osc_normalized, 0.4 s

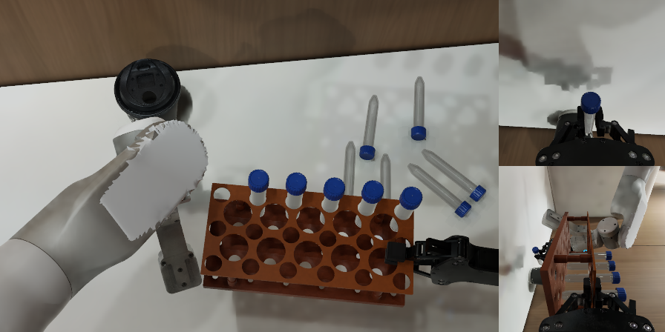R 437 -141 222, 24 97 0, -1 0 100, 4. L 623 121 59, 38 8 -92, -20 98 0, 13. Camera 208 35 970, 42 -4 -91, -10 -100 0

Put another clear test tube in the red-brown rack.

[0.000, 0.000, 0.000, 0.000, 0.000, 0.000, 1.00, -0.053, 0.086, 0.180, -0.267, 0.108, 0.181, 1.00]
